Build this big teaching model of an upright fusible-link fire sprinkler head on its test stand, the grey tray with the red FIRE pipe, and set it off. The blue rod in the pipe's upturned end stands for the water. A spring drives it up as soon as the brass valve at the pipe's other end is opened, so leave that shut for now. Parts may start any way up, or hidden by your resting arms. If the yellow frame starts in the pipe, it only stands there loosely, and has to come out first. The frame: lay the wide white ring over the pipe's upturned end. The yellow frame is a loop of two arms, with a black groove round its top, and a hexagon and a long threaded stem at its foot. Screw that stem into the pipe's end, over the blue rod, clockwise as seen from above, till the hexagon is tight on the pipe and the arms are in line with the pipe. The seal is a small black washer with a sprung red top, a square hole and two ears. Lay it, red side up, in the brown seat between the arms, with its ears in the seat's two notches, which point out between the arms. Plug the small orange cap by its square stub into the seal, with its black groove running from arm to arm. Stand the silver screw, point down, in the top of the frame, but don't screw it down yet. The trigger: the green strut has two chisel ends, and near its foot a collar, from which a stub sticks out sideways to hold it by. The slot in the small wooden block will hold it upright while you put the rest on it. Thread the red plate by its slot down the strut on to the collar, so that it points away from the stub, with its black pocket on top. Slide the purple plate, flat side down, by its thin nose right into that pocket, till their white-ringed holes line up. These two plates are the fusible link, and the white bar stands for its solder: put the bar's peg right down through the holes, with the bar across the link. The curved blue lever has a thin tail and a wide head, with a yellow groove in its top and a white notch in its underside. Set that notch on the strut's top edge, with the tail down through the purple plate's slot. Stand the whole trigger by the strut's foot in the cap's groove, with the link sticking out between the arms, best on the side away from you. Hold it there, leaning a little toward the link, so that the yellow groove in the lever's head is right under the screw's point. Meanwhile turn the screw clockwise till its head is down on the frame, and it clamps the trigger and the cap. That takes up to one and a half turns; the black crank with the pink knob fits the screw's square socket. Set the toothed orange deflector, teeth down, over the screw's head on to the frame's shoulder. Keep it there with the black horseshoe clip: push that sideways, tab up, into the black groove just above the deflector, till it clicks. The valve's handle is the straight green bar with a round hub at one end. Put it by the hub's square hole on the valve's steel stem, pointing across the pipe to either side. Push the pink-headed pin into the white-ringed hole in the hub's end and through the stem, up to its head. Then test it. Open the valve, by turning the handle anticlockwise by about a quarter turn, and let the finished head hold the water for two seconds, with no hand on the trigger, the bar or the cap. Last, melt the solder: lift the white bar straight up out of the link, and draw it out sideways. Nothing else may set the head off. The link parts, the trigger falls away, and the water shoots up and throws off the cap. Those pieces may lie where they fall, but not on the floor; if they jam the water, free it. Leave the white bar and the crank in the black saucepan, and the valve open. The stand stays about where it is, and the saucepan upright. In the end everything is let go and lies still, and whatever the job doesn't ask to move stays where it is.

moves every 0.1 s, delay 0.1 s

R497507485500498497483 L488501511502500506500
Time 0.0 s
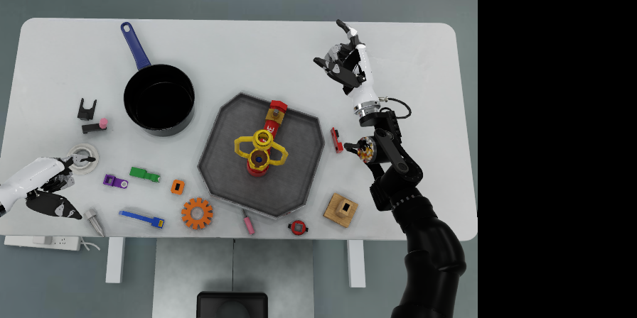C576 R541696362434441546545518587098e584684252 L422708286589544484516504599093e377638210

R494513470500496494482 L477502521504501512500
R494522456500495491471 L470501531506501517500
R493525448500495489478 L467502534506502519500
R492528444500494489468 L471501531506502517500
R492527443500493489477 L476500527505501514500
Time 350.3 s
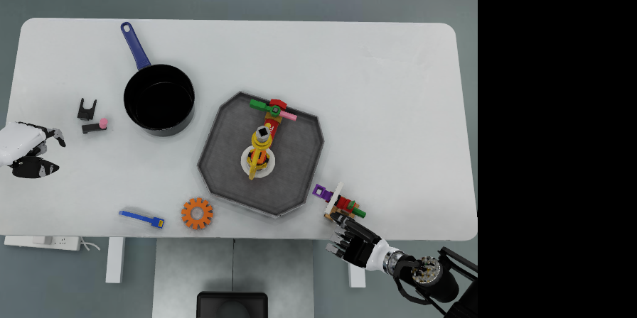C576 R550736275446506584511599500016e617656211 L406716301563577490519497598039e375654212

R516489485506492492500 L527546465498502500493
R516484492509487488500 L528545465498502500495
R517480497511484486500 L527542466498502500500
R519479501513483486500 L527539469498502499500
R519480503513483486500 L523533474
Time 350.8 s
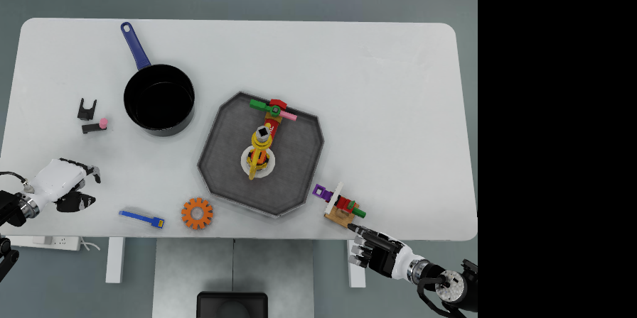C576 R558728270428505570526594521016e616645206 L420736286562577487523498597032e374656208

R520481505513483485500 L520527479
R519482507514483485500 L515520484499501499500
R519483508514483485500 L513517486
R518484509513484485500 L507510492
R519484510513484485500 L504504495e500499503
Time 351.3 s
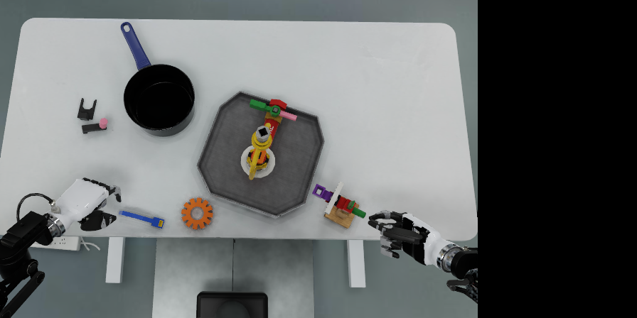C576 R567720273412511545537576553016e614638202 L427746279563577485524499597032e374661208

R519485512513483486500 L501501498e500497504
R519486515513483486500 L500497503
R518488517513483486500
R516488518513482486500
R516490520513483486500
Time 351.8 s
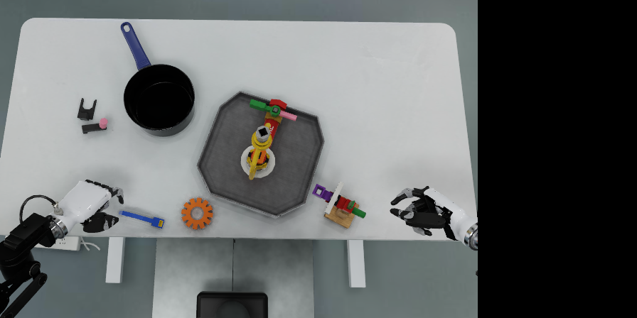C576 R576715279406526522533554578016e614637202 L428746279563577485524499597032e374661209

R516490522514483486500
R515492523513482487500
R515492524513482487500
R515493526513483487500
R515494528513483487500
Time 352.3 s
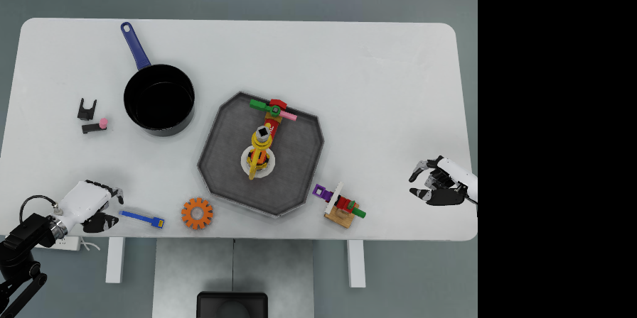C576 R587711291413550499512523597016e616645207 L427746279563577485524499597032e374661209

R514496528513484488500
R512496528512484489500
R510498524509487491500
R506498522508490493500
R505499518506492494500
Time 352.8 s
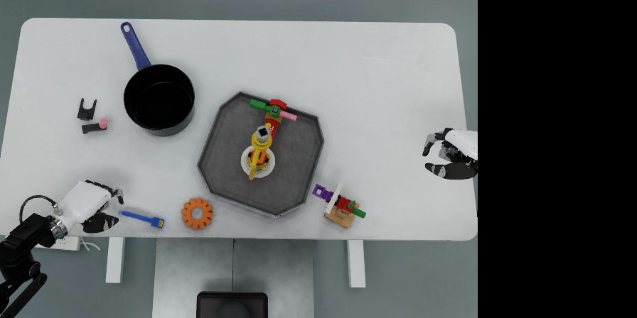C576 R593710303425566490491505599016e616652215 L427746279563577485524499597032e374661209

R504499516505493496500
R501499510503496498500
R498500504
hold
hold
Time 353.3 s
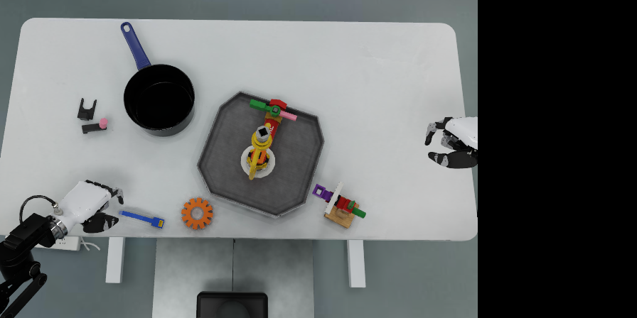C576 R595710308430570488483500599016e615655219 L427746279563577485524499597031e375662209

hold
L500508499
L499517498
L500520498
L502518498
L503513499
L502509499
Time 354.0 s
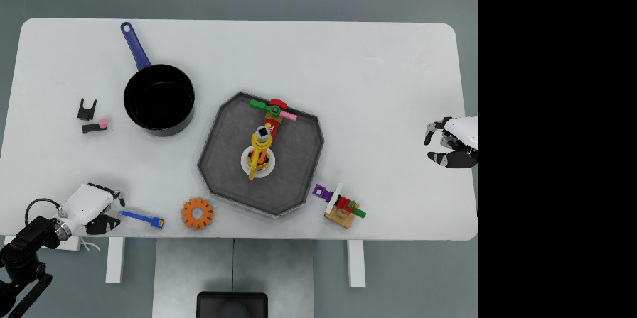C576 R595710308430570488483500599016e615655219 L427754278562577485524499597031e375666209

L502505499
L501502499
hold
hold
L501501499500501499471
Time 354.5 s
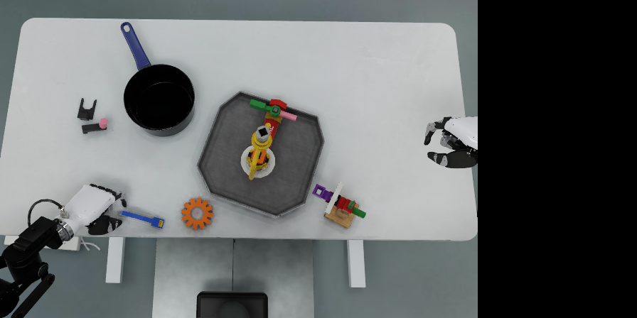C576 R595710308430570488483500599017e615655219 L427755278563577485524499597031e375668210

L501501499500501499471
L500501500500500500495
L500500500500500500495
L500500500500500500495
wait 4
L500490500
L500480500
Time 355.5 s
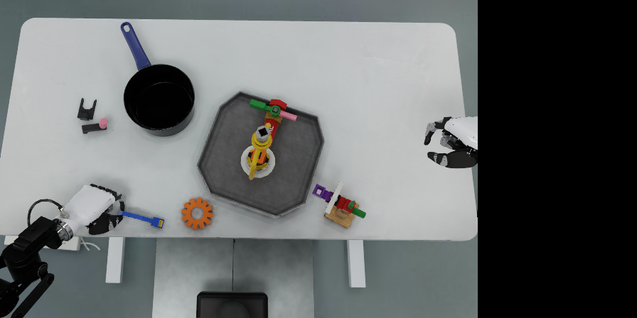C576 R595710308430570488483500599017e615655219 L428754278563576484525500597009e375666209

L498474502
L498474502
L498484502
L498494502
L499498502
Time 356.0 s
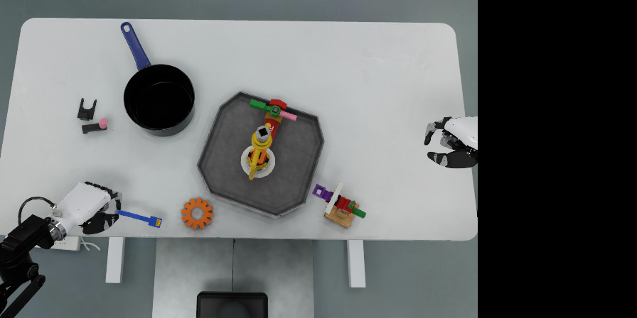C576 R595710308430570488483500599017e615655218 L427745278563576484525500597009e374658208

L500499502
L500498502
L500499501
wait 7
R489498489499501503500 L503483501497498499495
R478497479497501506500 L506467502494496499495
R468498468494502509500 L509451504492494500495
R460498465493504511500 L512442505490492500495
R456500463493504512506 L516439507489491499495
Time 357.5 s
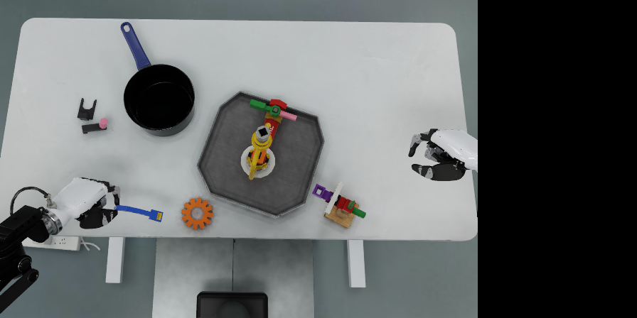C576 R580708297420559487486503599017e616650212 L431727279567572481514512598009e374652209

R455501464492504513506 L518439508487489499495
R453501467491504513507 L521450510485488498495
R450501470492504513506 L526459511485488497495
R448502472492503514507 L526475511487490497495
R447502474491503515506 L523478517492491498495e516462532
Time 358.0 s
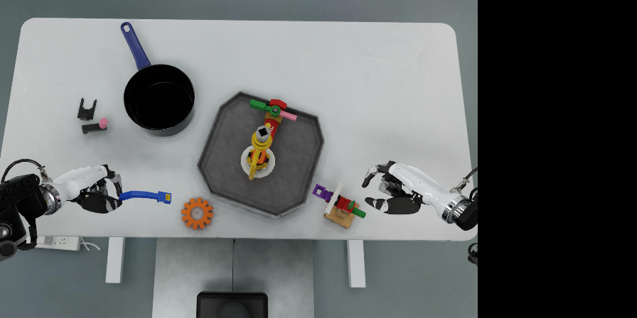C576 R555708281407535487492515599024e616645207 L440710280575562476494542591009e376647217

R445503479492504516506 L519485517494491499495e517462528
R442504481492504516505 L517489518495491499496e517468526
R440504485491503517506 L512489516499494500496e513476518
R438504488491503518506 L509485514504500500496
R437505493491504519505 L504494504
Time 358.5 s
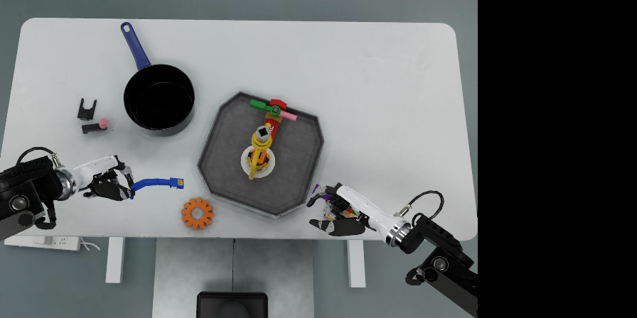C576 R529709273401509492494526596029e616653212 L445708285579558480485550586009e381638226

R437505496490503519500
R436506501491503519500
R436506505491503518500 Le504490501
R437507508491503518500 Le504489501
R438507512491504519500 L503491506503501500496
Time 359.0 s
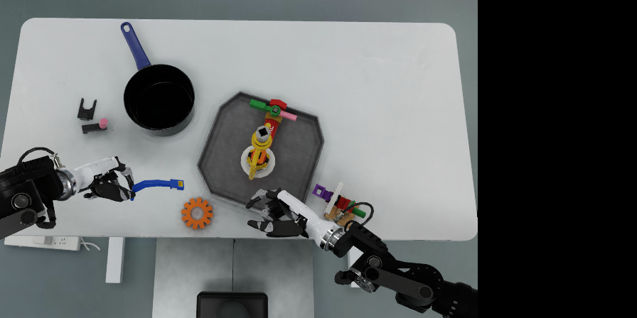C576 R496713274403476502491541591030e605684227 L445708284579558479486550585009e382636226

R443508515492503517500 L501497502
R448508516493503515500
R459507516494503512500
R467506515495502510500 Le504491500
R479494515498501506500 Le505489500
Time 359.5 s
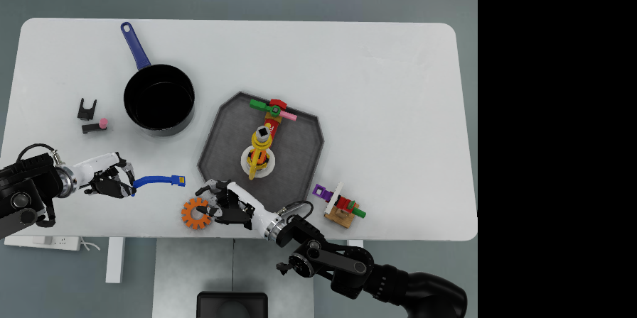C576 R473717282412455512486549586030e586702234 L444709284578558478485551584009e382634226

R486484513 L504492504503501500496
R494486508 L502496502
R498495503
hold
hold
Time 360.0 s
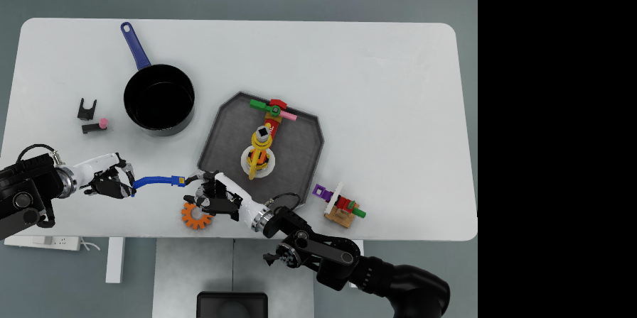C576 R469712285413453512485549586030e580704237 L446707285578559479486549586009e383632226

R498495504
R496490508499500501500
R497488508
R498491505
R498492504
R497492504
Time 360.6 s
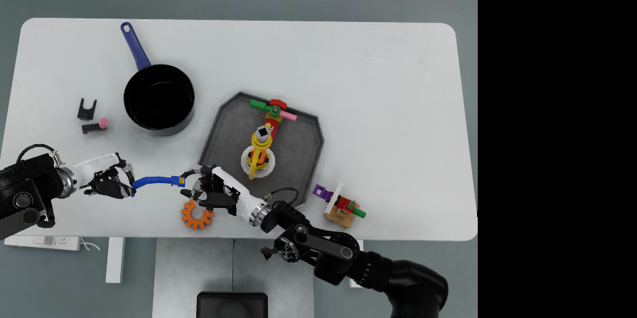C576 R468708288413453513485550585030e579703239 L445707285578559479486549586009e383632226

R498495503
R499498501
hold
hold
R501500500500500500468
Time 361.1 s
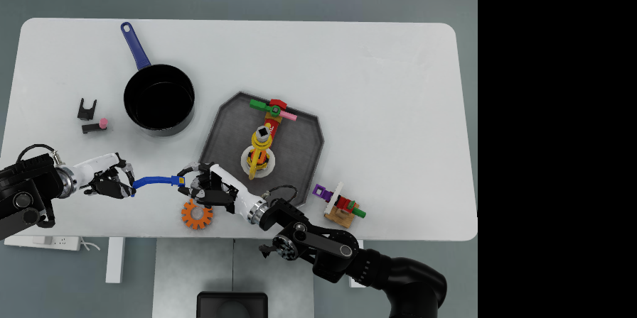C576 R467707288413452512485550585030e579702240 L445707285578559479486549586009e383632226

R501500501500500500468
R500500500500500500484
R500500500500500500484
R500500500500500500484
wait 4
L500500500500500500517
L500500500500500500517
L500500500500500500511
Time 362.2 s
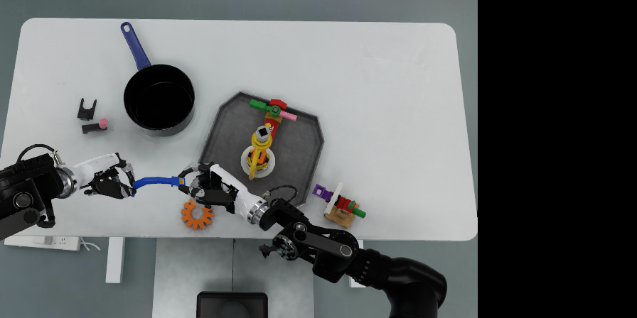C576 R467707289413452513485550585022e579702240 L446707285578559479486549586012e383632226

hold
hold
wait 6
L492495502
L485489504
L477482508
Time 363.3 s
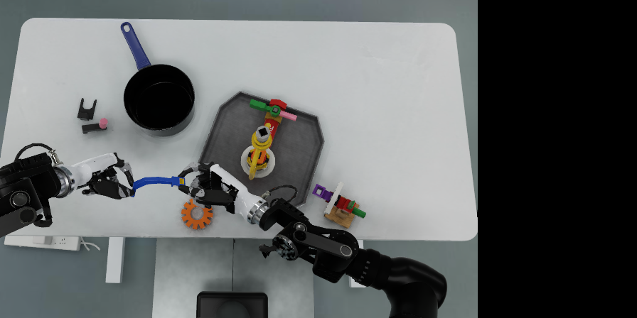C576 R467707289413452513485550585022e579702240 L443706285578559478486550586016e383632225

L472478510
L482484509
L495492505e501495497
L502497500e502495499
L503495502
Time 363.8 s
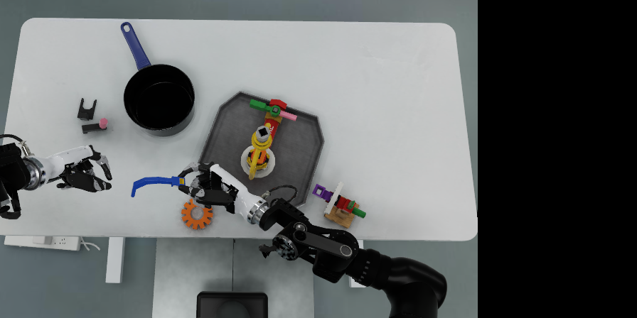C576 R467707289413452513485550585022e579702240 L435701287578559479485550585016e382631221

L503497501
L502498500
L502499500
L502499500
L502499500
L502499500
L502499500
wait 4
R500487493503498504490 L487503507506504501500
R499473485505496509490 L474508514511508502500
R507462481509497512490 L459512519515510503500
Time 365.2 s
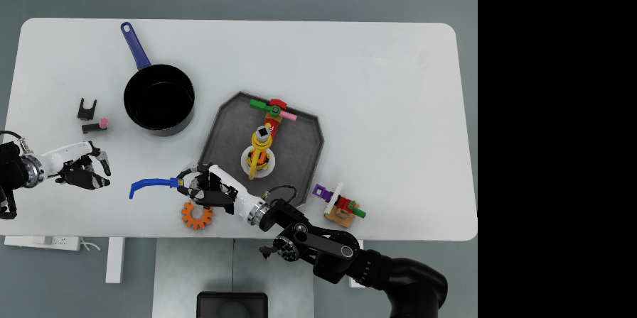C576 R467703286415448509481547586022e580702239 L433701290576562479490543590016e381631221

R515457480513498513490 L451515522518512503500
R533466484515503510490 L449516521517511503500
R547476489515508506490 L450517519516510503500
R556494494512512499490 L458515516513509503500
R559505495511514494490 L465514512510507503500
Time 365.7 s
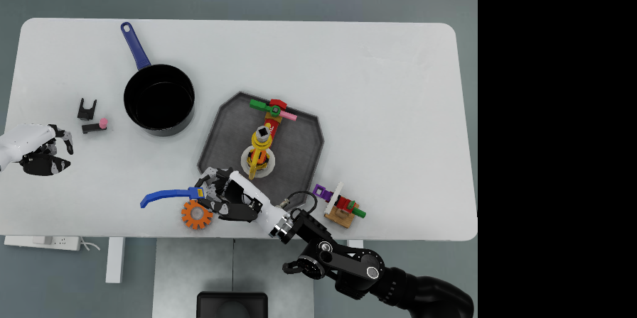C576 R484684279426433498481519596022e593699228 L408707301566573486512509599016e379636218

R559518495507514490490 L474511510508506503500
R557524494504514487490 L478510508506504502500
R556528493502513485490 L487507504503502501500
R555530491500512485490 L494506499
R555530492498512485490 L498503498
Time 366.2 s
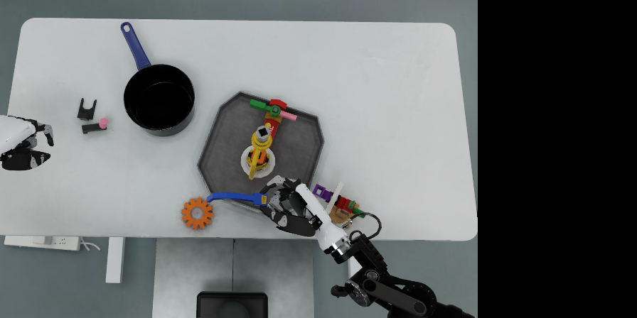C576 R513694277415449511507510599022e609685212 L400709305563577489519499598016e379637220

R554529492497512485490 L498502498
R555528495497512485490 L498502498
R556527498496512485490 L498502499
R556524502497512484490 L497502499
R555521503497512484490e503469489 L498502499
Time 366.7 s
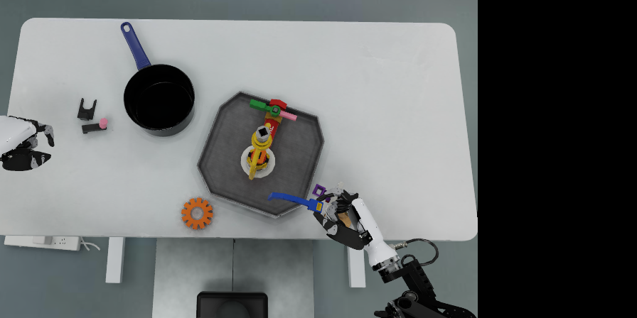C576 R541707277409472531530508595022e616667202 L400709305563577489519499598016e379637220

R549516504498511485490e501476490 L498502499
R543515503498509486490 L498502499
R531514503499506490490 L498502499
R522514503500504493490 L498502499
R512520501500503497490 L498502499
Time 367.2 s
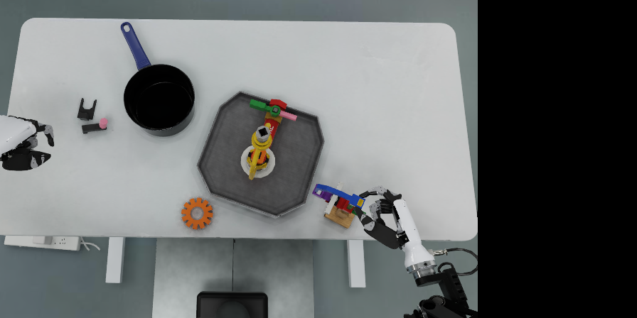C576 R560714281411490544545501589022e617659199 L400709305563577489519499598016e379637220

R504526499 L499502499
R500516500e497522488
R499504500e498511491
R501502498
R500503498
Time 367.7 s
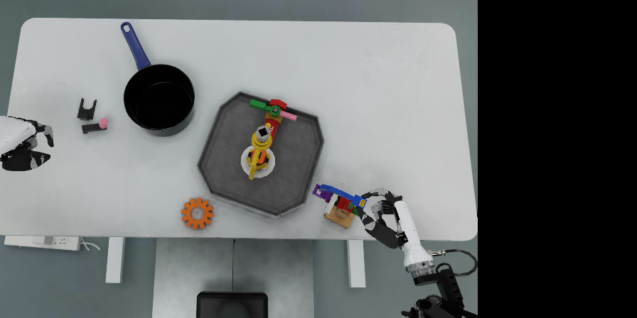C576 R561720281411491546546500589022e616665197 L400710305563577489519499598016e379637220

hold
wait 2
R499503499
R499506499499501499490
R500507500
R500505501e496512490
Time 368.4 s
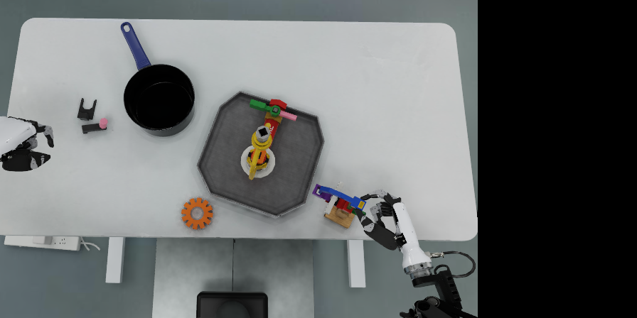C576 R561722280412492547547501588022e616667196 L400710305563577489518500598016e379637220

R500506501e495513488
R501508499
R500507499
R500506500
R500506500e495511491
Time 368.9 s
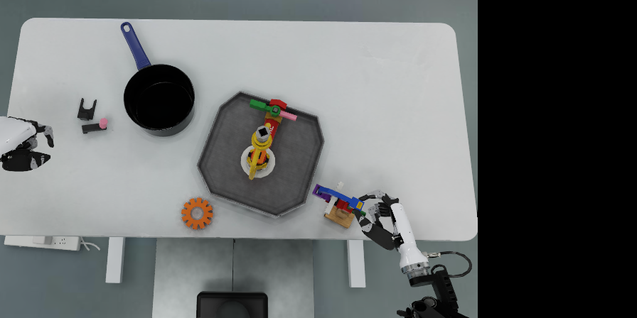C576 R561725281412492547547501588022e615672193 L400710305563577489518500598016e379637220

R501507500e494512490
R502508499
R501507499
R500503500
R500503500
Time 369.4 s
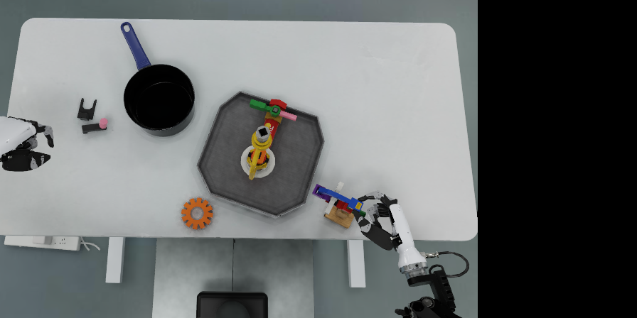C576 R561727281412492547547500588022e613675190 L400710305563577488518500598016e379637220

R500500500
hold
hold
hold
hold
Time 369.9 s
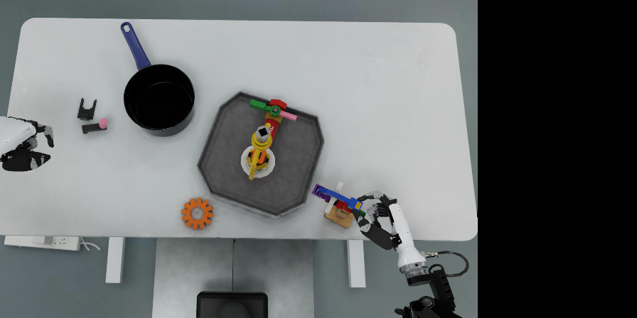C576 R561727281412492546547501588022e613675190 L400710305563577488518500598016e379637220

R500500500501500500514
R500500500501500500514
R500500500500500500511
hold
hold
hold
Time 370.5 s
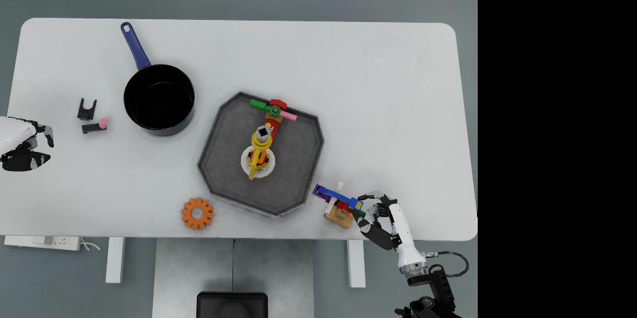C576 R561728281412492547547500588026e614674191 L400710305563577488518500598016e379638222

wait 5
R501491500 L500511508500494503500
R502482500 L500521516500489507500
R505479501500498497500 L504532521500485509510
R507480503499497495500e506474502 L506538526500482511510
R515485510498492489500e506469510 L508542525499481512511
R521492514497489484500 L509542526499481512509
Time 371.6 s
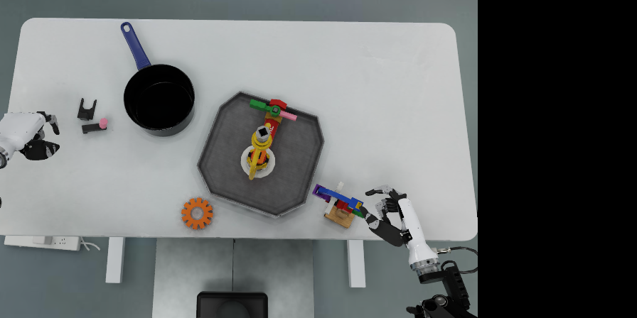C576 R564718283409498542542498591027e616664193 L397725317549587508486499599026e383640231

R528493520497487480500 L510540525500483510506
R529491523497485479500 L512537525500485509500
R531489526497485478500 L510531520499488508500
R531488527498486478500 L511526517500491507500
R530486528499486479500 L509520515500492505500
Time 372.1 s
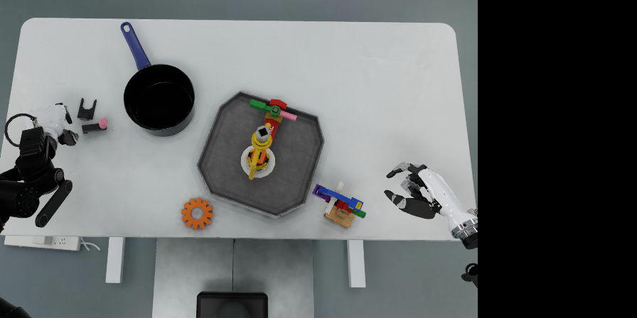C576 R576717292407531518517495598027e617654201 L398740327530594518460495592029e393648248

R529486528499487480500 L509517512500493504500
R526486527499488482500 L506509507500497502500
R522485526500489484500 L506503503e511497507
R516486523500491488500 L503499502e509493505
R512489519500492491500 L505495506
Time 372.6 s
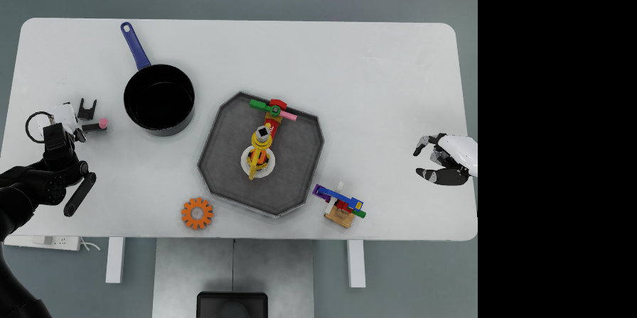C576 R591713302422562496492498600027e617661210 L398747330524595519453494588029e400653255

R509491515500493493500 L504497504
R507493512500495494500 L501499501
R503495508501497497500 L501499501
R499497504 L501499501e505496503
L501499501e505496503
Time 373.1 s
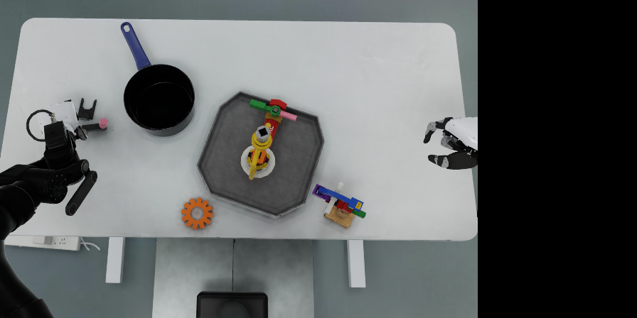C576 R595710308430570489483499599027e615664218 L398746330524595520453494588029e402652256

L505496504
L504498502
L503499501
L502499502
L502499502
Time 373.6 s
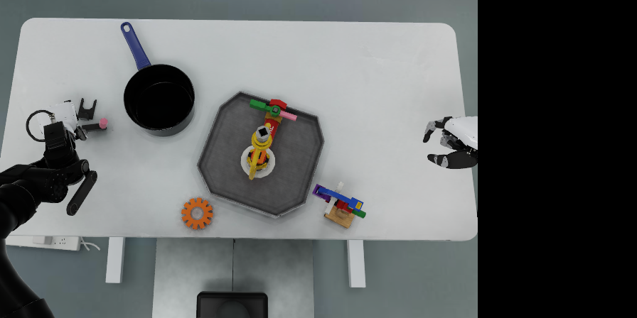C576 R594710308430570489483499599027e615664219 L399746331524595520453493588029e403652257

L502499501
L502499501
L502499501
L501499501
L501499501
L501499501
L502499501
L502499501
L501499501
L501499502
L501499502
L501499501
L502499501
L502499501
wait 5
L501508500
L501516500
L501520499
L502519499
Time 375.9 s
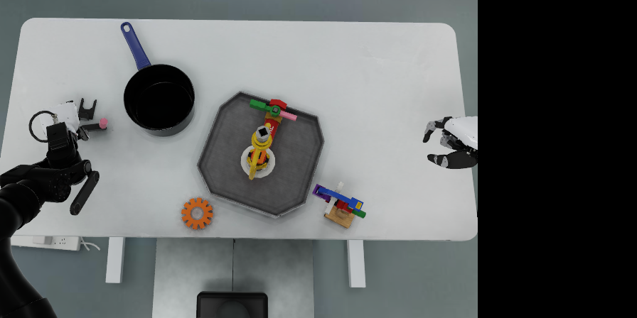C576 R594710308430570489483499599027e615664219 L399750332524595520454493588029e404654258

L501514499
L501510499e508504504
L500505500e507500504
L502500502
hold
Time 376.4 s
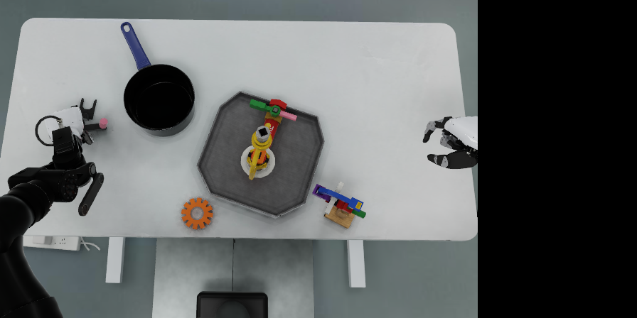C576 R594710308430570489483499599027e615664219 L400754331525595520454494588029e406657259

hold
hold
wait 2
L499500500500500500468
L499500500500500500468
L499500500500500500489
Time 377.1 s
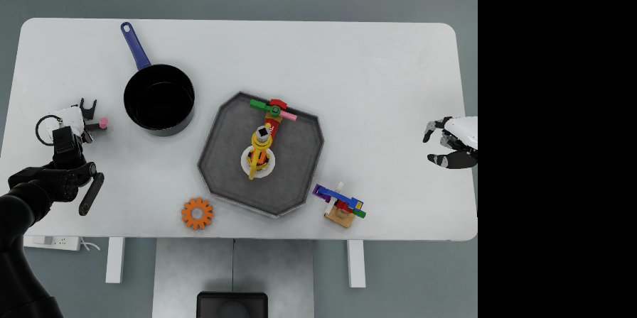C576 R594710308430570489483499599027e615664219 L400754331525595520454493588015e406657259

L499500500500500500489
L499500500500500500489
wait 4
L500490499
L500480500
L500473502
L499472503
L500483502
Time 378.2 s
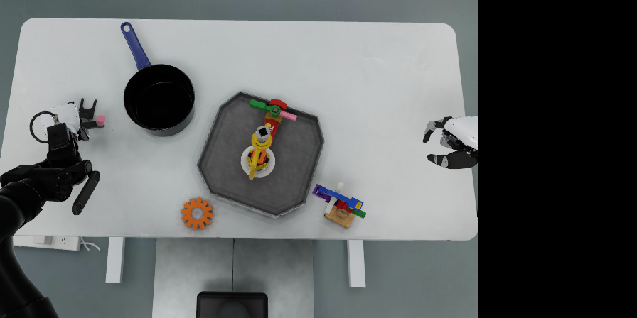C576 R594710308430570489483499599027e615664219 L400747331525595520454494588015e405652258

L500492502e504492501
Le505496502
L505498503
L504499502
L503500501
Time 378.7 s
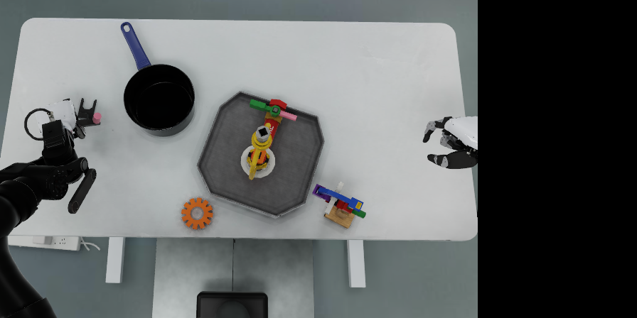C576 R594710308430570489483499599027e615664219 L399744331524595520453493588015e405647257

L502499501
L502499501
L502500501
L502500501
L502499501
L502500500
L502500500
L502500501
L502500501
L502500501
L503500500
L503500500
L502500500
L502500500
L502500500
L502500501
L502499501
L502499501
L502500500
L502500500
L515491497499505498490
L528482494499511497490
L540471492499516496490
L546466490498517495490
L549463491498518495490
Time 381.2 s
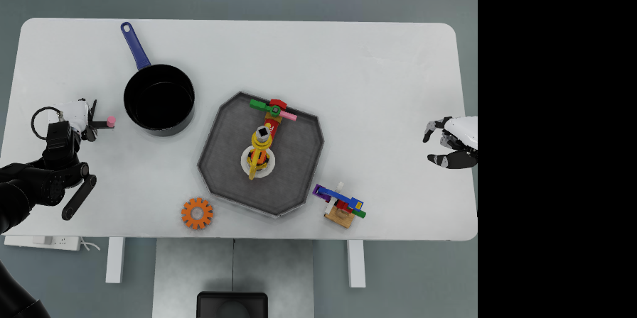C576 R594710308430570489483499599027e615664219 L414736327533594511472499596015e404639255

L550463492499519495490e503470490
L551463492499519495490e504473491
L551462491498519495490
L552462491499519494490
L551462491499519495490
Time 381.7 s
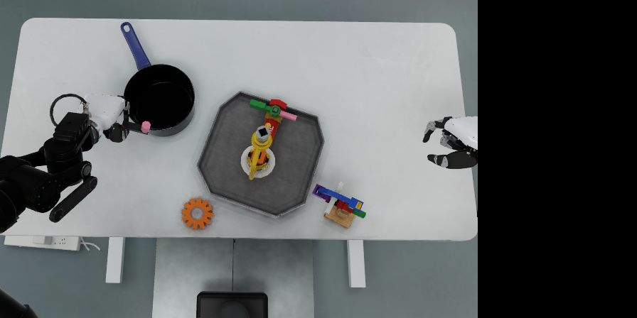C576 R594710308430570489483499599027e615664219 L440719323543590494506505600015e406628251

L551464491499519495490
L552464491499519495490
L552465490498520495490
L552465490499520495490
L551466490499519495490
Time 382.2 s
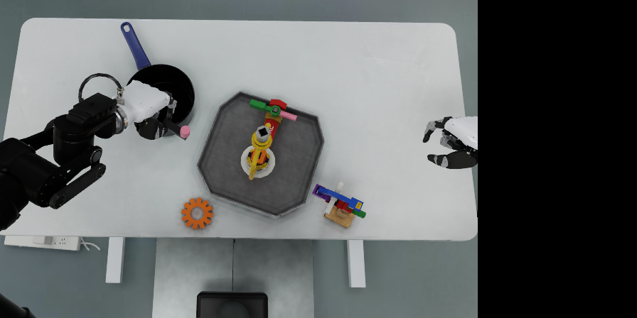C576 R594710308430570489483499599027e615664219 L463704318546586476536507593015e410622250

L551466489498519496490
L551467489498519496490
L553467489499520496490
L552468488499519496490
L552469488498519495490
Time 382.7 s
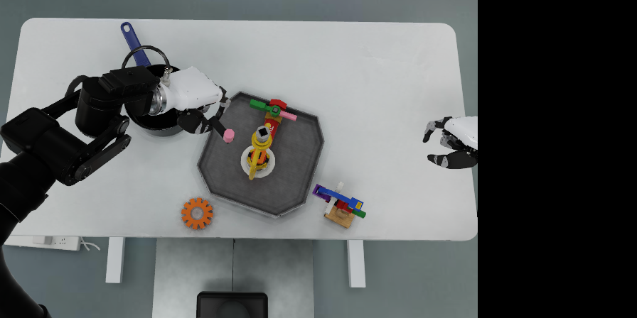C576 R594710308430570489483499599027e615664219 L491685313541580456568505573015e422620254

L546474489498517496490
L540479491498514497490
L530489492499511498490
L523497494500508499490e514515509
L512513495499504500490e501516509
